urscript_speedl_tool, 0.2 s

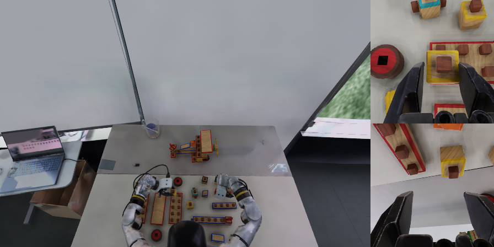R 191 999 462, 13 87 47, -96 0 27, 50. L -84 1022 401, 71 71 -2, -3 1 -100, 31. Camera 1086, -1 76 65, 100 2 0

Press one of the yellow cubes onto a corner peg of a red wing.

speedl(in_tool([0.000, 0.000, 0.000, 0.00, 0.00, 0.00]), a=5) # right
rq_move(99) # right
speedl(in_tool([-0.010, 0.002, 0.008, 0.00, 0.00, 0.00]), a=5) # left
rq_move(255) # left
